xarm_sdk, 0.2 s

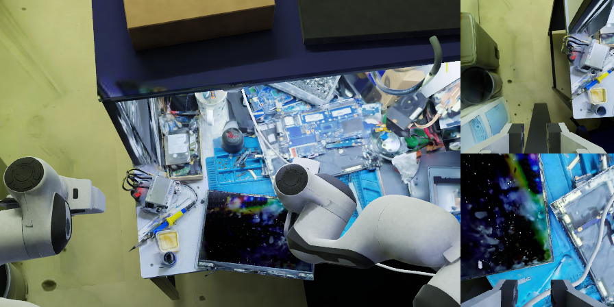R 357 -165 139, 5 -21 -98, 94 -33 12, 27. L 335 394 303, 0 3 -100, 0 -100 -3, 19. Camera 10 44 1548, 33 -2 -94, -7 -100 0
right.set_servo_cartesian([357.4, -165.4, 138.6, 173.2, 10.7, 69.5])
right.set_gripper_position(294)
left.set_servo_cartesian([335.2, 393.9, 302.6, -178.4, 0.1, 0.3])
left.set_gripper_position(203)

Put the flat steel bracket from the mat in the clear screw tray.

right.set_servo_cartesian([317.2, -223.8, 92.5, 176.6, 5.8, 40.2])
right.set_gripper_position(292)
left.set_servo_cartesian([335.1, 393.9, 302.5, -178.4, 0.1, 0.3])
left.set_gripper_position(219)
